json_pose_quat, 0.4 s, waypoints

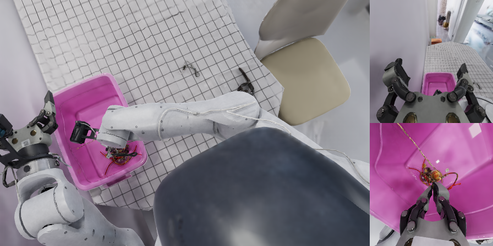R 388 213 132, 8 31 -95, 79 -60 -13, 2. L 472 289 490, 99 0 -12, 0 -100 0, 121. Camera 186 25 1043, 16 -8 -98, -43 -90 0
{"right": {"position": [0.388, 0.213, 0.132], "rotation": [0.122, -0.888, -0.430, -0.106], "gripper": 0.002}, "left": {"position": [0.472, 0.289, 0.490], "rotation": [0.000, -0.749, 0.000, -0.663], "gripper": 0.121}}

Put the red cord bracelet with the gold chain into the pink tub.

{"right": {"position": [0.373, 0.226, 0.080], "rotation": [0.126, -0.931, -0.336, -0.066], "gripper": 0.028}}
